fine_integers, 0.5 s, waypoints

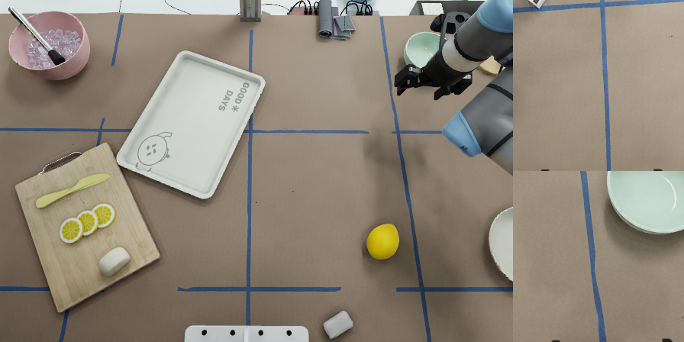R 646 -414 102, 13 1 -99, -13 -99 -3, 88. L 392 807 221, -11 3 -99, -6 -100 -3, 88. Camera 194 -16 794, 34 -1 -94, 0 -100 1
64620,-41407,10231,-31062,2047,-2091,8780,39226,80705,22063,-31045,953,1689,8780

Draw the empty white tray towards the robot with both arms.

63459,-20068,7237,-29033,3633,-2173,8780,39225,80705,22063,-31045,953,1689,8780
